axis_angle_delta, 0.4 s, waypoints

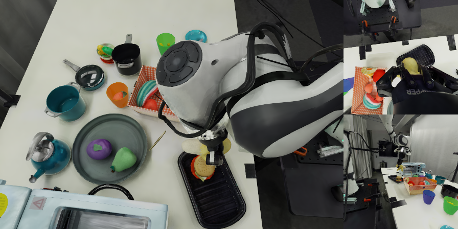R 435 160 196, -35 -1 -94, 10 99 -5, 44. Camera 551 354 739, 3 -46 -89, -100 -6 0

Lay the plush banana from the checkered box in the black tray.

position: -3.8 8.3 -1.2; rotation: -0.23 0.73 -0.64 10.6; gripper: 0.3
